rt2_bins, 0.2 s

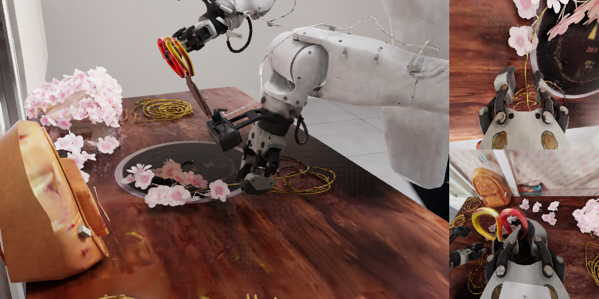R 457 -266 230, 88 20 -42, 14 -97 -18, 12. L 387 -9 31, 34 -9 -94, 2 -99 11, 35. Camera 747 725 438, -36 -85 -38, -92 39 0

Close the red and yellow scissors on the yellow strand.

0 128 128 128 128 128 128 255 128 128 132 128 128 128 178
